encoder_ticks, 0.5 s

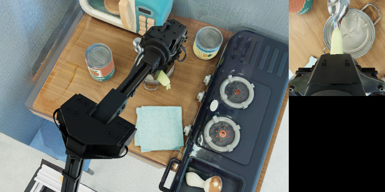R joints -4 30 -12 7 80 -68, 390 -14 72, -17 10 -98, 85 -48 -20, 21. Camera 103 -118 771, 29 15 -94, 44 -90 0
1997,2390,1916,2124,2958,1278,21

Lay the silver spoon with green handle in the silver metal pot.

1997,2440,1884,2113,2946,1250,6
